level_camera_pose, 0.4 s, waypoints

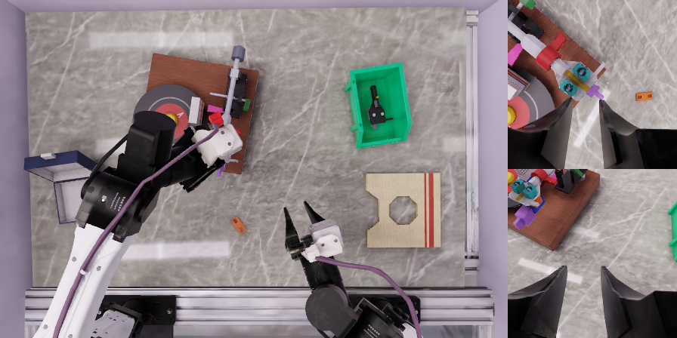R 79 654 -82, -30 32 90, 95 3 30, 37. L -89 661 17, 60 77 25, 50 -11 -86, 29. Camera 856, -1 100 0, 100 1 0
R520663230470532590595503530037 L478665254560577525550489414029

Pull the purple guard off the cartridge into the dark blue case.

R535668218452552571582498557038 L479666252550573547572495431029
